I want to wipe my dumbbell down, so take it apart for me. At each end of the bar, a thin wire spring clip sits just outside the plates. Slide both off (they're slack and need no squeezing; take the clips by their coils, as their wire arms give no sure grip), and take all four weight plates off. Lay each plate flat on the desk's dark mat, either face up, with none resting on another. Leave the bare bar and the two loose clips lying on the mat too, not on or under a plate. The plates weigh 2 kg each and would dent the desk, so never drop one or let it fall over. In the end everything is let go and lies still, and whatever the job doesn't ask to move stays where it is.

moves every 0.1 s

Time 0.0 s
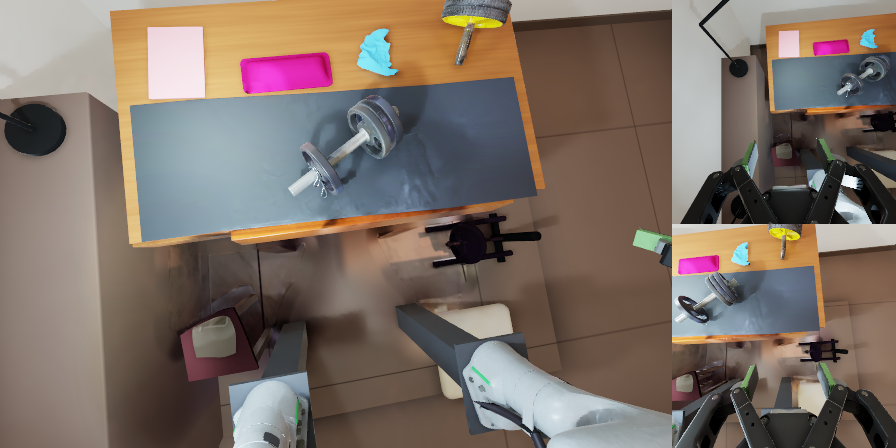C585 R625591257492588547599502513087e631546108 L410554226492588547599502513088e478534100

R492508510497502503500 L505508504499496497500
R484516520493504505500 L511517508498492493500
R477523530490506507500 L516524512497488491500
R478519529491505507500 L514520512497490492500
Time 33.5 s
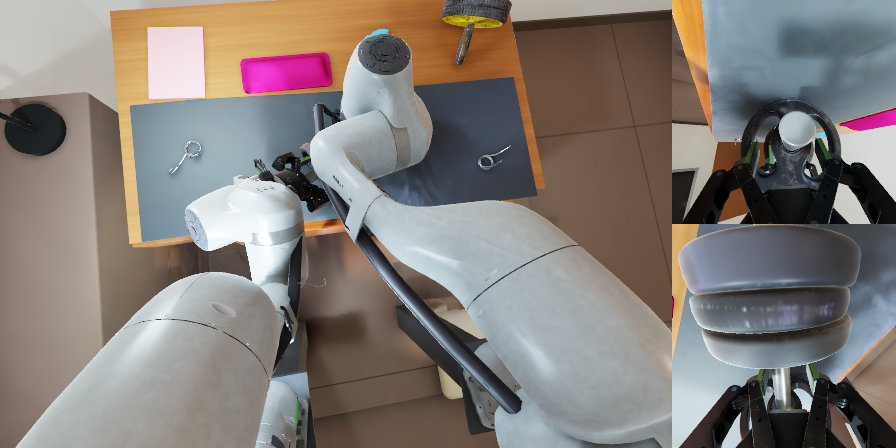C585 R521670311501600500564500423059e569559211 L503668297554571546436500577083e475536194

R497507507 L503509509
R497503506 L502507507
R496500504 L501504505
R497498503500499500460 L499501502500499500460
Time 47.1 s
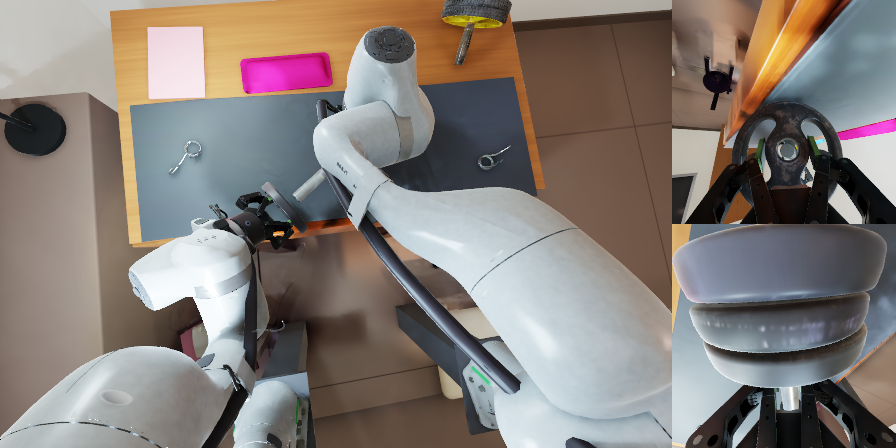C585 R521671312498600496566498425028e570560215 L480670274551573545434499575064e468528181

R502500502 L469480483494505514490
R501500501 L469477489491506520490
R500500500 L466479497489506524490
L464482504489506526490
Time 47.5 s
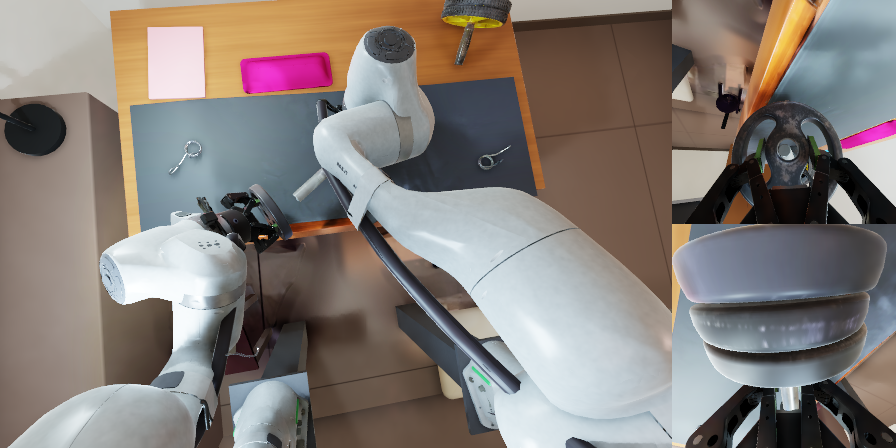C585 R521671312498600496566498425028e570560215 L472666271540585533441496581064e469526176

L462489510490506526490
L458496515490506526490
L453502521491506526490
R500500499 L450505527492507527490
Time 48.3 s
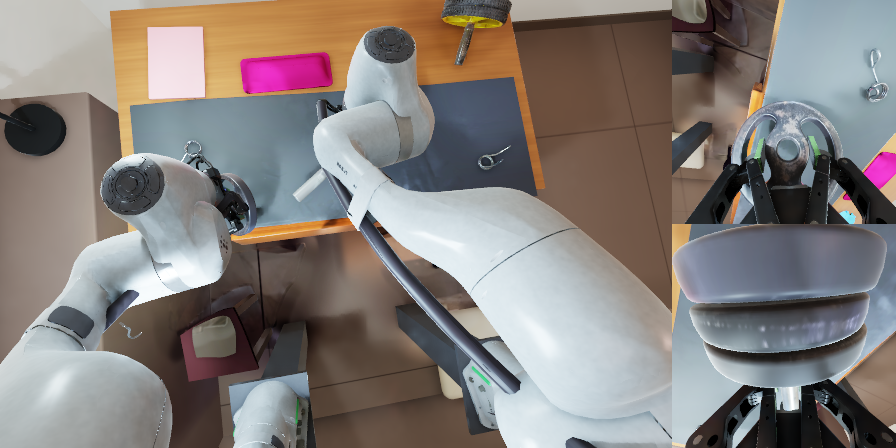C585 R521671312498600496566498425028e570560215 L448666275497600507455492589064e469528181

R502500497 L449515537490511527490
R503500496 L450515536490511528490
R503500496 L452515534489512528490
R503500495 L454515532489513529490
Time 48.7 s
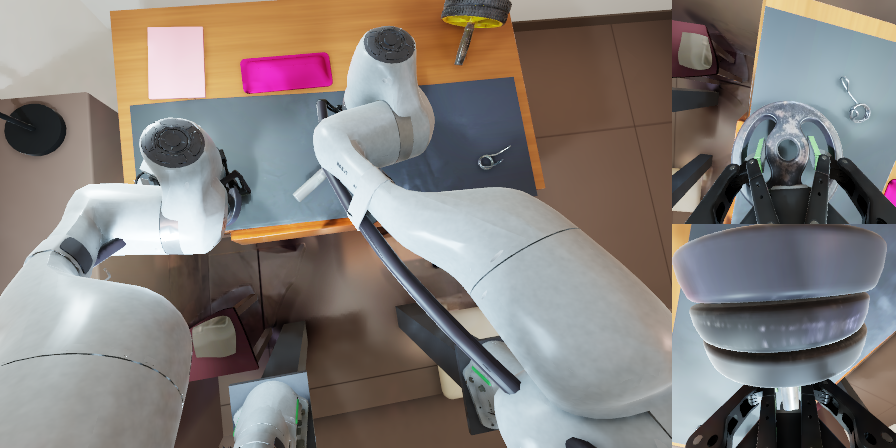C585 R521671312498600496566498425028e570560215 L435670280474597496463494593064e473534192

R504500495 L458515529488513529490
R504500495 L461514527488514530490
R504500495 L467521524487514531490
R504500495 L472528522487514531490
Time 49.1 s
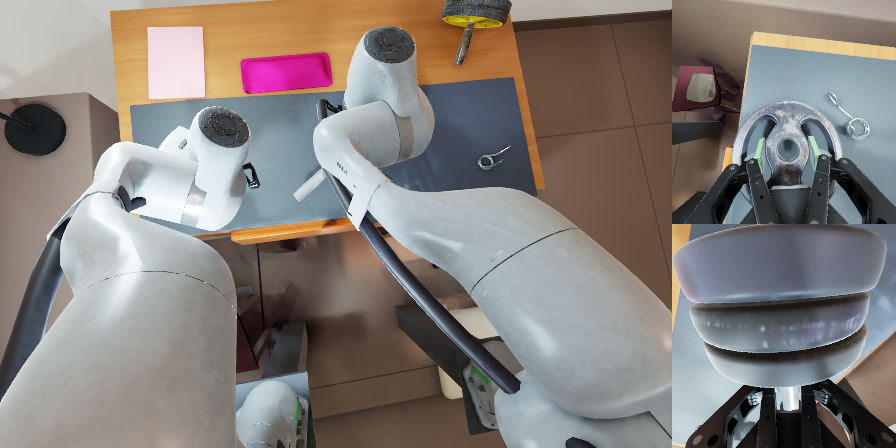C585 R521671312498600496566498425028e570560215 L428676283453587488471498596064e478542201

R504500495 L478523520490512525490
R504500495 L482521519493511518490
R504500495 L482517517496509513490
R504500495 L481511514497508510490
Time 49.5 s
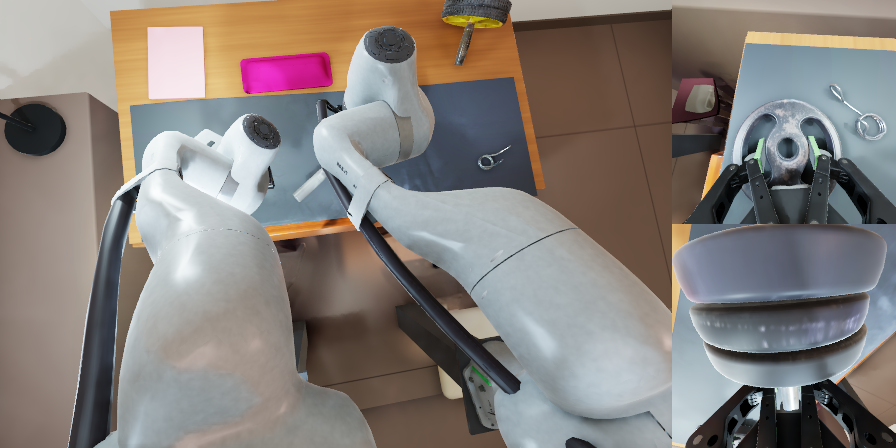C585 R521671312498600496566498425028e570560215 L429684284445582485473500596064e484550208

R500500500 L500500500500500500490
L500500500
hold
L498500500499502501490
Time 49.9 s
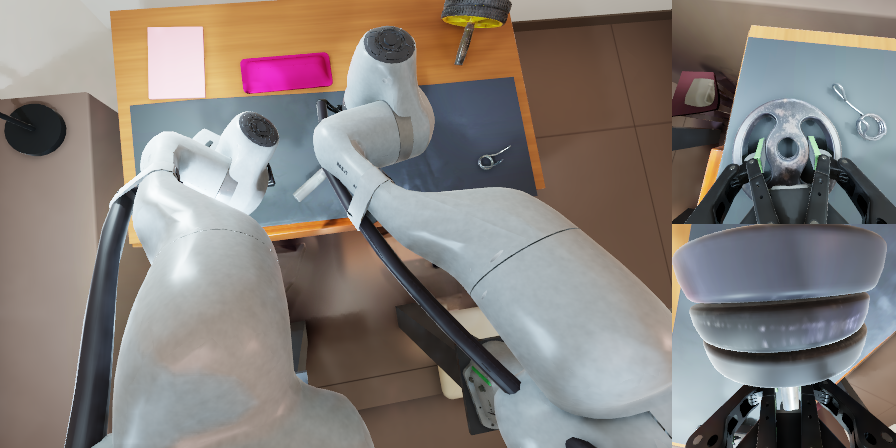C585 R521671312498600496566498425028e570560215 L430684284447583484469498595064e484550208

L497500499498503502490
L496500499498504502490
L496500499498504502490
L496505498498504502490
L496509497497504502490
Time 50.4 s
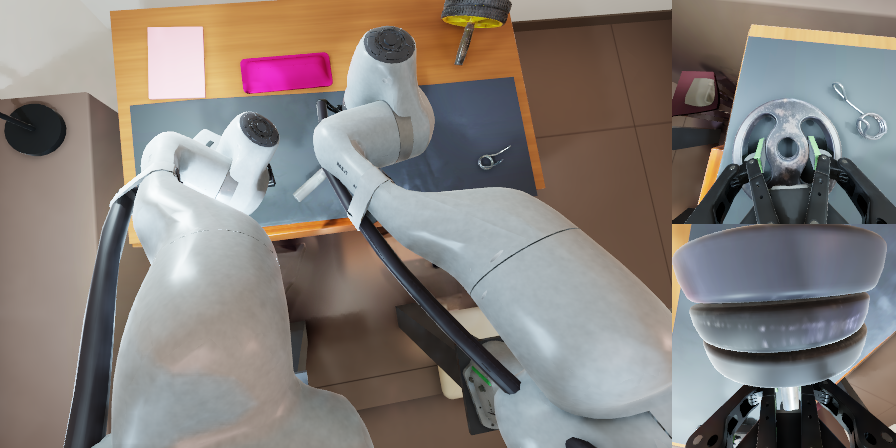C585 R521671312498600496566498425028e570560215 L430684284447583484470499595064e484550208

L497514496498503502490
L497520495498503501490
L498524494498502501490
L498528493
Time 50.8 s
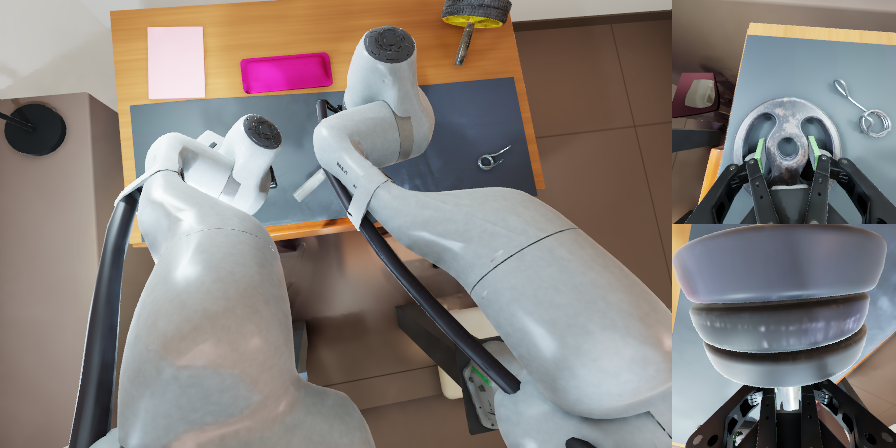C585 R521671312498600496566498425028e570560215 L430685284447583484471499596064e484550208

L497528492498501500520
L498530491498501500520
L498530491498501500520
L498529491498501500514
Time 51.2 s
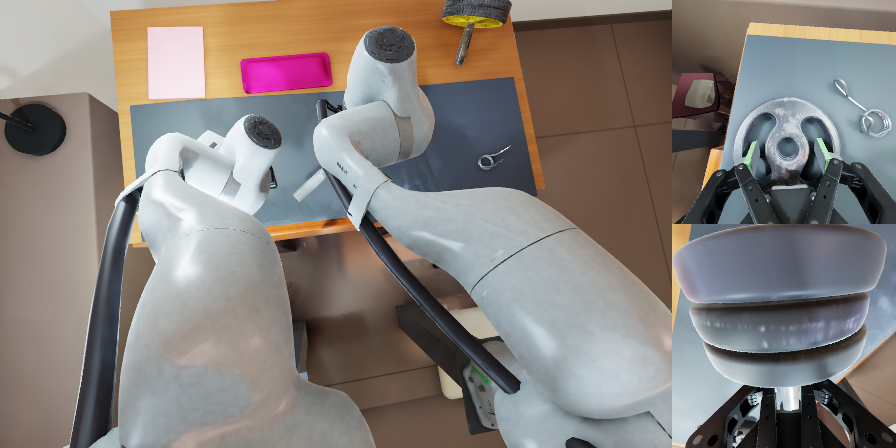C585 R521671312498600496566498425028e570560215 L431685284447583484471499596083e484550208

L498513491
L498497492
L502485492498500499500
L507478493499500497500
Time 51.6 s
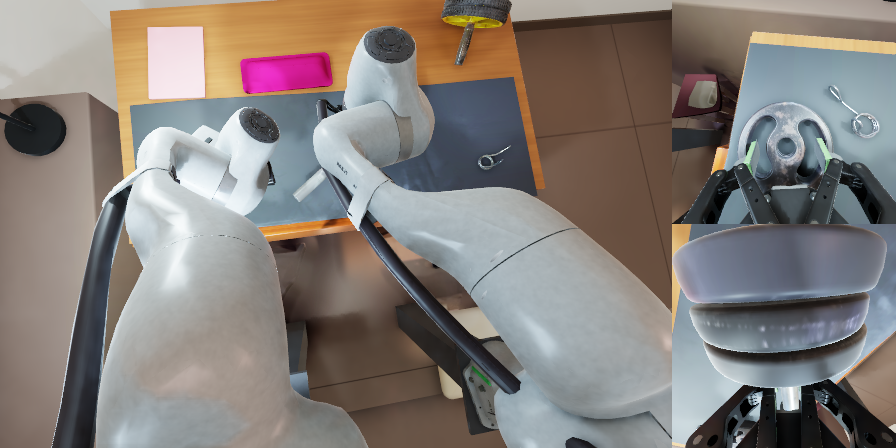C585 R521671312498600496566498425028e570560215 L430678285447583484470499595083e483547206

L521485493502498492482
L535496492504497487482
L548508490505495482483
L554516490506494480500
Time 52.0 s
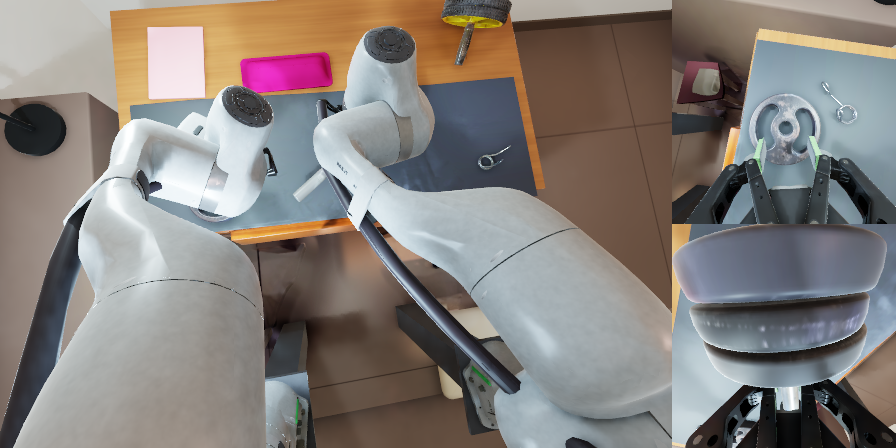C585 R521671312498600496566498425028e570560215 L439668286457589487466497594065e481539198

L542522491505495484500
L540523494506495483500
L542523496507494482500
L534524497506495485500
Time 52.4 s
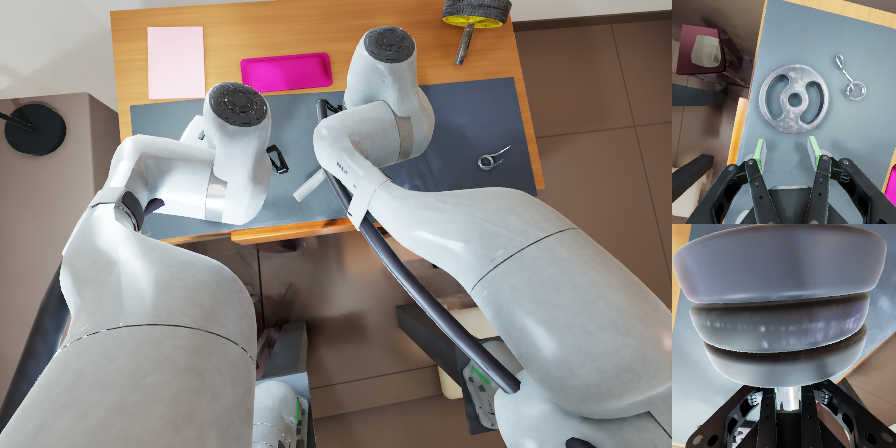C585 R521671312498600496566498425028e570560215 L451666286472596491460497592066e479535193

L537522498506494484500
L541520498507494482500
L535522498506495485500
L536521498507494484500
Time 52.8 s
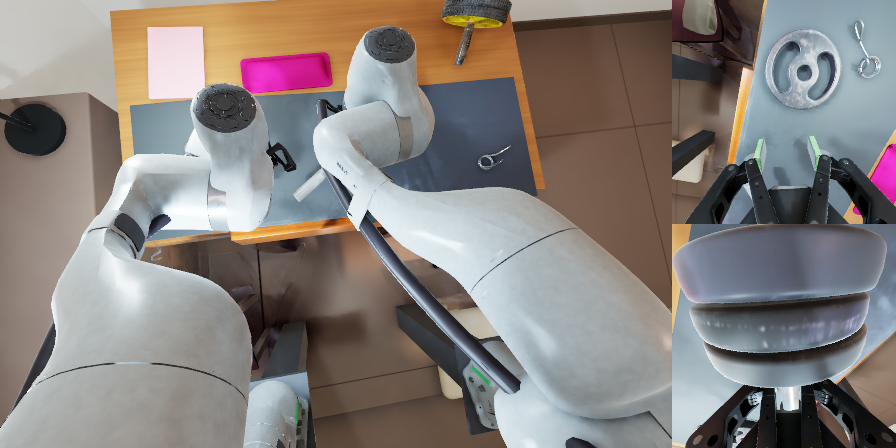C585 R521671312498600496566498425028e570560215 L462664287487599497455497589066e477533190

L540520498508493483500
L533521498506494486500
L534518498507493486500
L536514500508492485500
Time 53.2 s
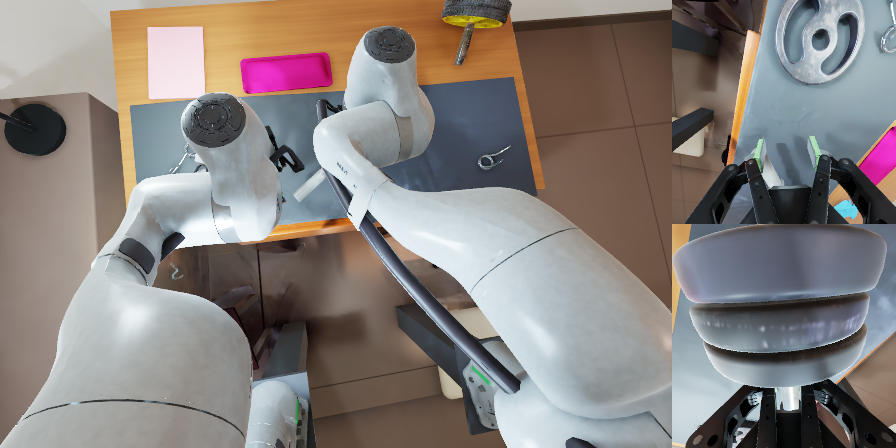C585 R521671312498600496566498425028e570560215 L474662288502600504450497587066e476531187

L531515501508493486500
L532513501508493485500
L534511502508492484500
L529513501507492486500
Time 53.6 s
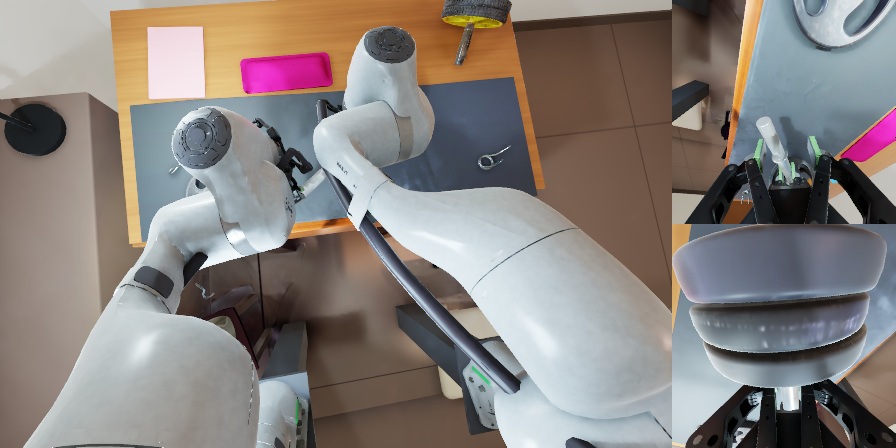C585 R521671312498600496566498425028e570560215 L486658290519597514446498584066e476529183

L530513502508491486500
L531512503508490486500
L526515502507491488500
L522520503505492491500
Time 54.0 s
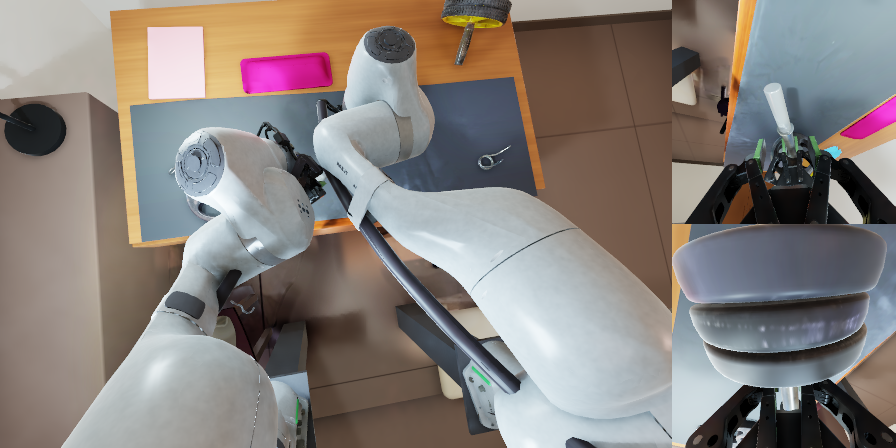C585 R521671312498600496566498425028e570560215 L499653293533591524442499581066e476528181

L517525505503492493500
L513528507502492495500
L505531505500493497500
L501535507499494499500
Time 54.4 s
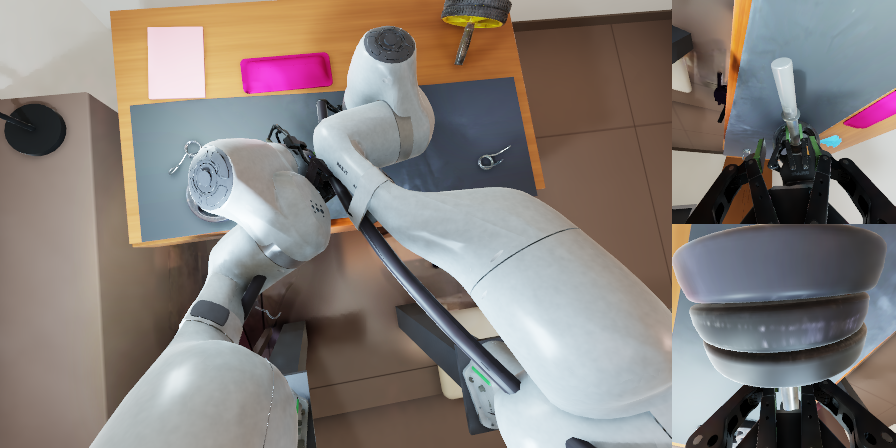C585 R521671312498600496566498425028e570560215 L505651294538588529440500580066e477528181

L499538509499494500500
L498540511499494500500
L499542512498494500500
L498543513498495501500
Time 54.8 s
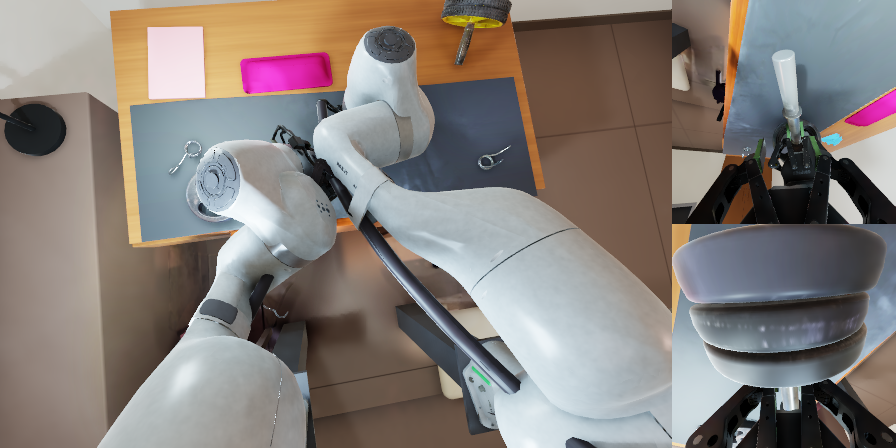C585 R521671312498600496566498425028e570560215 L508652295539587530440499580066e477528182

L498543513498494501500
L498542513498494501500
L498542512498494500500
L497540509497494500500
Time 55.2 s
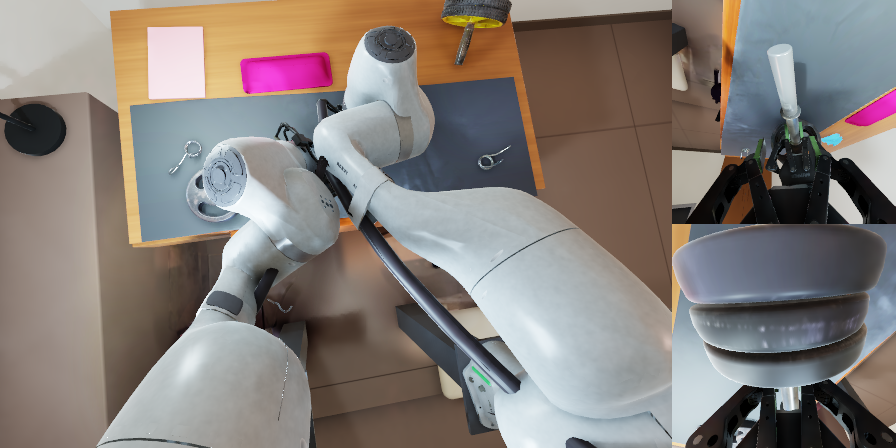C585 R521671312498600496566498425028e570560215 L508653297539587530440499580066e477529184

L496539508497494500500
L496538508497494501500
L496538508497494501500
L496538508497494501500
L496538508497494501500
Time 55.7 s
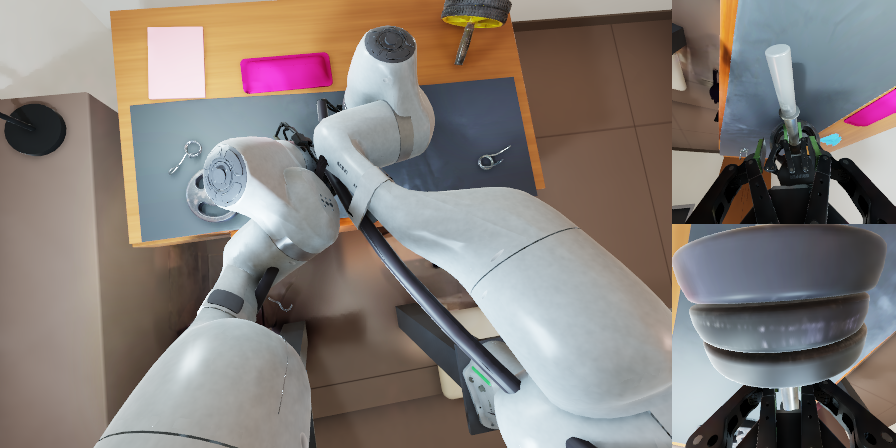C585 R521671312498600496566498425028e570560215 L508653298538587532439498579066e478530185

L498537506497495500500
L500536502496496500500
L500532498496497500500
L500528496496498500500
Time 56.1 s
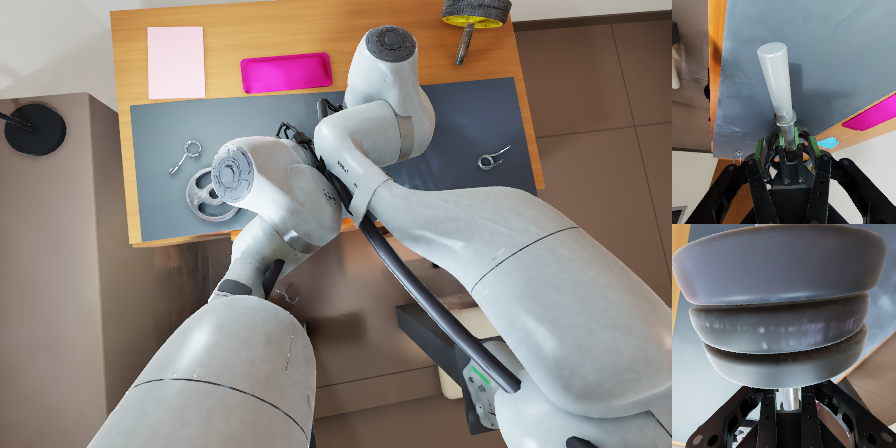C585 R521671312497600496566498425028e570560215 L508658300537587532437498578066e478532189

L498522494497499500500
L496513494
L495504496
L496498497
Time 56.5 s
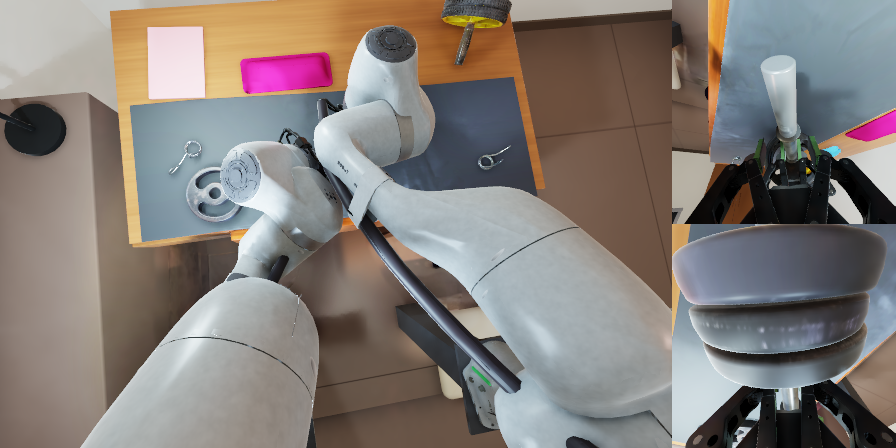C585 R521671312497600496566498425028e570560215 L508664299537588530436500577066e478534192

L497495497
L499495497
L500496496
L500496496
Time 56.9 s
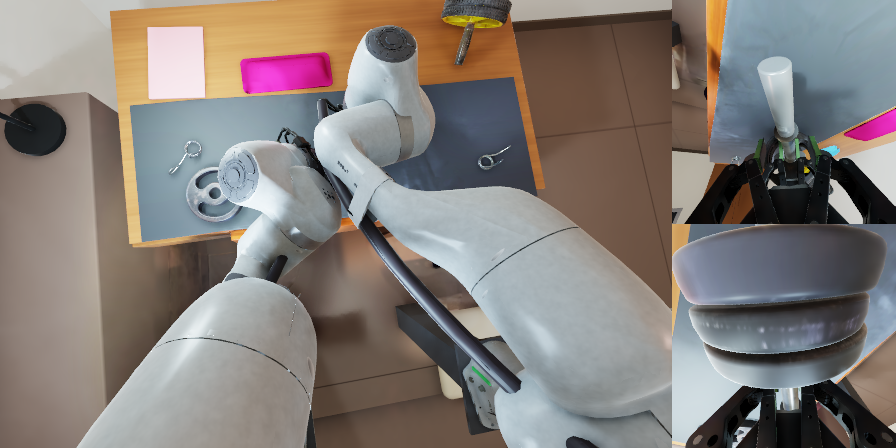C585 R521671312497600496566498425028e570560215 L508663300537588531436500577066e478534192

L500497496
L500498495
L500499495
L500500495
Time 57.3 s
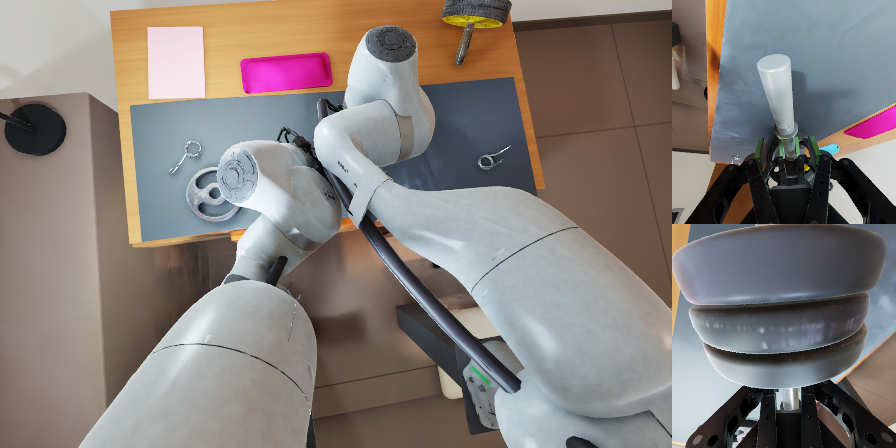C585 R521671312497600495566498425028e570560215 L508662299537588531436499577066e478534191

L500501496
L500501497
hold
hold
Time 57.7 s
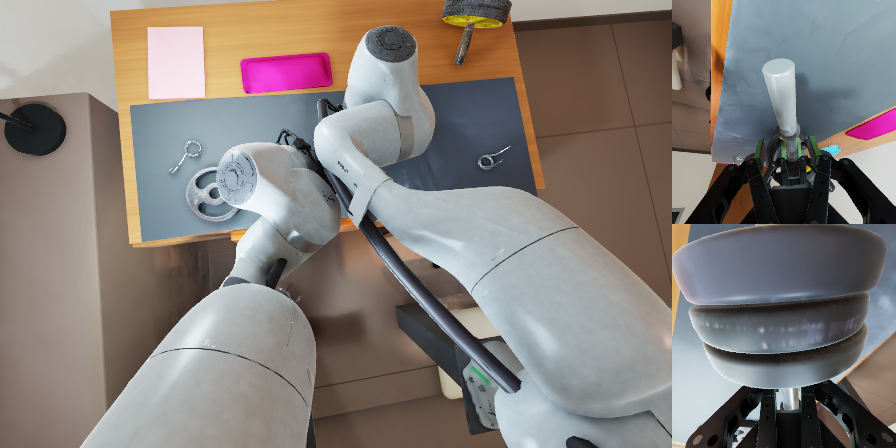C585 R521671312497600495566498425028e570560215 L508663298537588530437500577066e478534191

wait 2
Re500500500 Le498500501
Re500500500 Le495500501
Re500500500 Le493500501
Re500500500 L498500501e492501502
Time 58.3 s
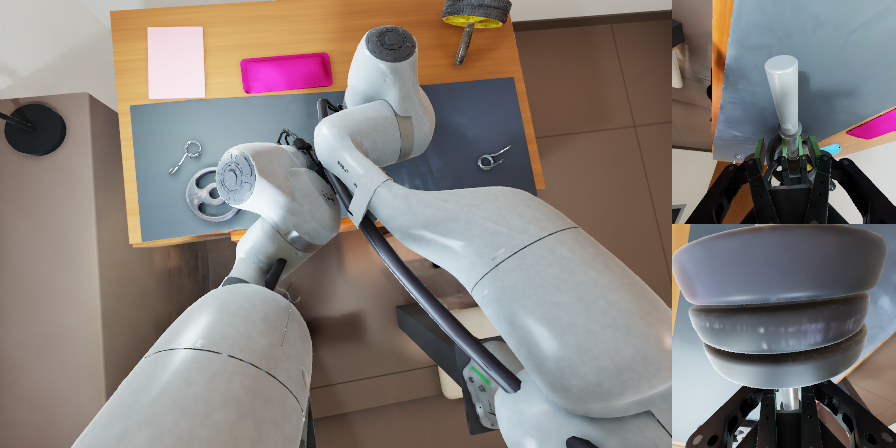C585 R521671312497600495566498425028e570560215 L508662298538587530437501577066e477534191

L497501501
L497502501
L499502501
L501502501
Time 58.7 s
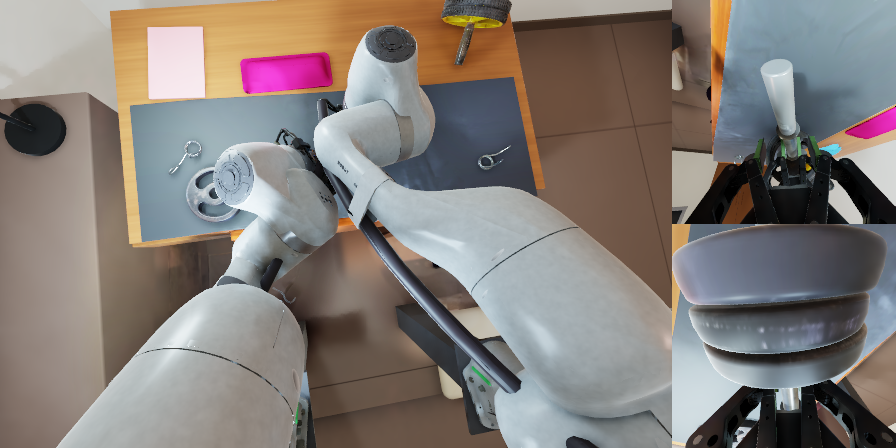C585 R521671312497600496566498425028e570560215 L507662298538588530437500578066e475533191

L501501501
hold
hold
hold
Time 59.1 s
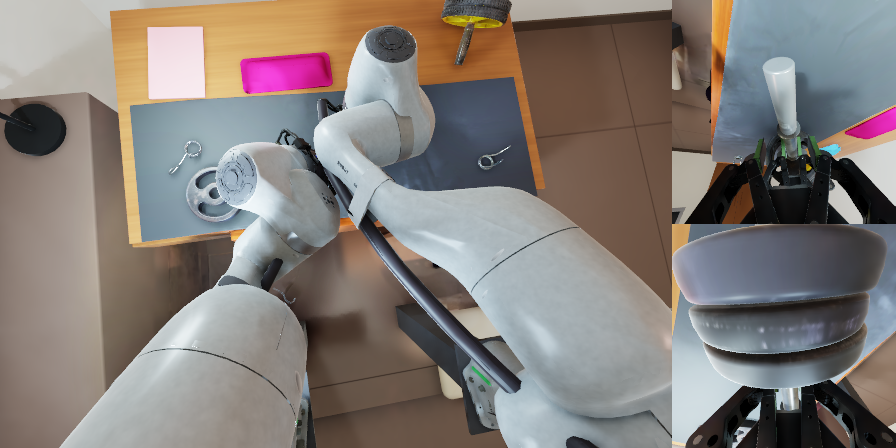C585 R521671312497600496566498425028e570560215 L507662298537588530437500577066e475534191

hold
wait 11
R502500498501499499490 L506505504496499493500
R504500496 L511510506492497487500
R504500496e500494495 L511509507492497487500e489511516
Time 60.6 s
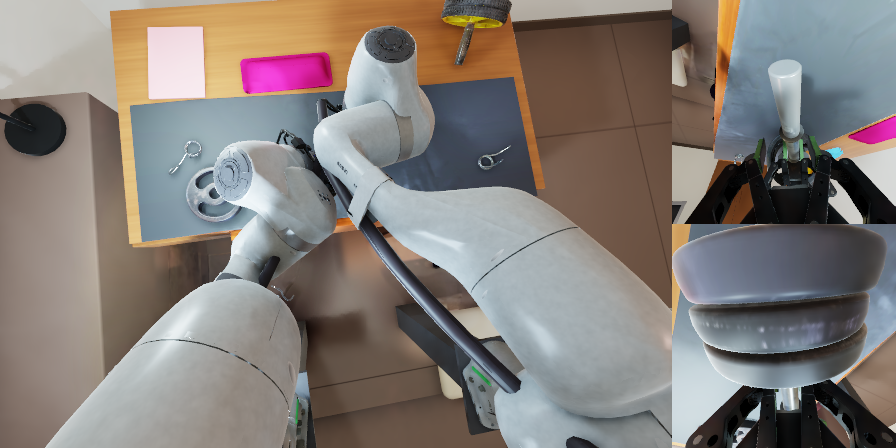C585 R521671312498600496566498425028e570560215 L508664298541587527436506577066e474534192

R505500494 L513510511491497484500
R505500494e500492493 L512506511494497488500e487513517
R506500493502499499490 L515506511493497486500
R507500493 L514504510494497487500
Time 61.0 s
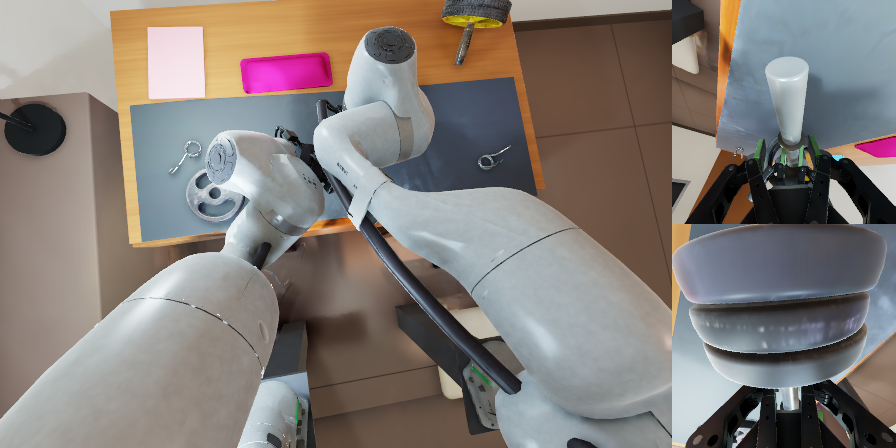C585 R521671312498600496566499425028e570560214 L510667299549584522436519574066e471538197

R508500492 L515504509494498486500
R508500491 L514504509494497486500
R509500490 L514504509494497486500
R509500490501499499490 L514503509495497487500
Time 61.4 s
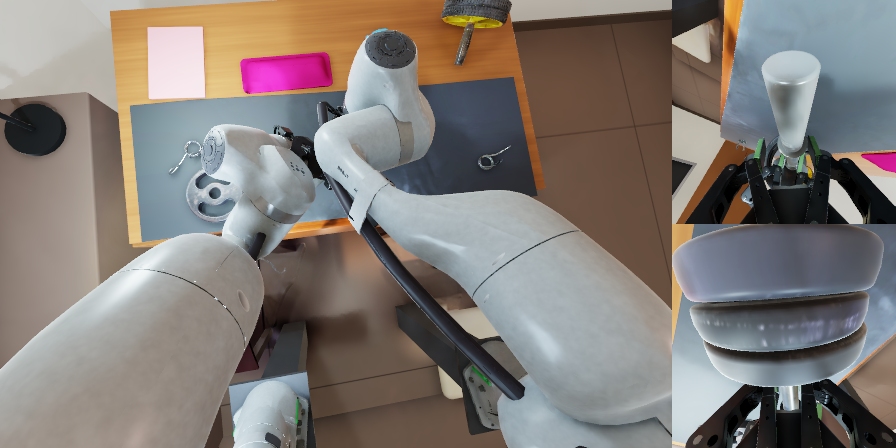C585 R521671312498600498566500425028e571559214 L512670300557580517437530571066e468541201

R510500490 L513502509496498488500
R509500490 L511499508497498491500
R509500490 L509497506499499493500
R509500490 L508496505500499495500
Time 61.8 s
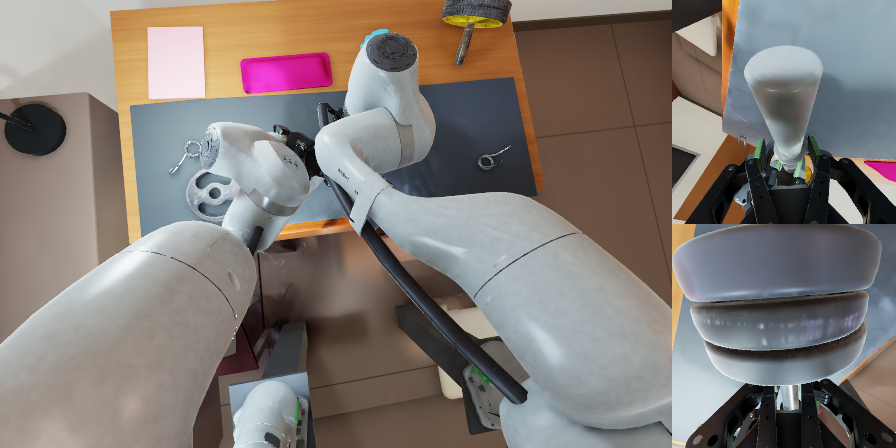C585 R521671312497600499566501425028e571559213 L514671301561577515438535570066e466544203

R509500490 L508495504500499496500
R508500491 L507495503500499496500
R508500491 L505496503500499497500
R507500492 L503498502500500498460
